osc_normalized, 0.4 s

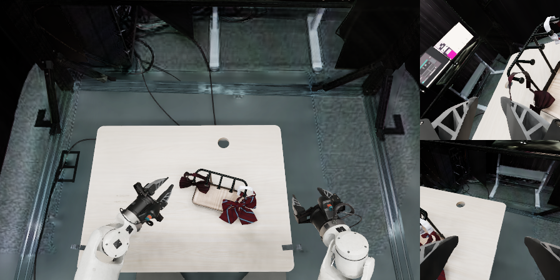R 358 -303 274, 80 21 -57, 27 -96 2, 82. L 405 144 248, 74 -60 -29, -61 -43 -66, 29. Camera 80 -2 1312, 41 0 -91, 0 -100 0

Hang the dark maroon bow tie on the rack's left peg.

[0.000, 0.000, 0.000, 0.000, 0.000, 0.000, -1.00, -0.050, 0.149, 0.265, 0.000, -0.005, 0.003, 0.03]
